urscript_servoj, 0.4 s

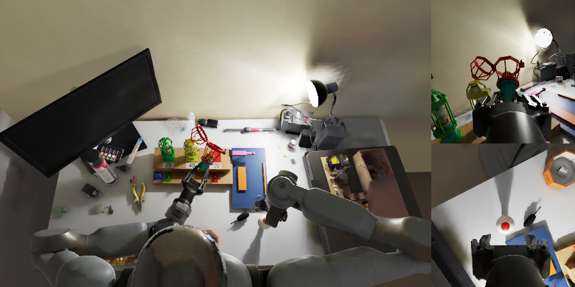R joints 15 15 -75 133 -21 5 -76, 259 -265 133, 1 -1 -100, 43 90 0, 76. L joints 42 -48 54 -112 -29 0 -52, 452 -31 160, 89 -44 -13, -46 -86 -22, 34. Camera -20 -39 1305, 44 -3 -90, -2 -100 2
servoj([0.2588, 0.2633, -1.3023, 2.3248, -0.3637, 0.0955, -1.3205]) # right
rq_move(65) # right
servoj([0.7412, -0.8373, 0.9467, -1.9574, -0.5115, 0.0052, -0.9000]) # left
rq_move(170) # left

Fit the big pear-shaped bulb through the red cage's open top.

servoj([0.2101, 0.2705, -1.3407, 2.3212, -0.4348, 0.0641, -1.2741]) # right
rq_move(62) # right
rq_move(255) # left
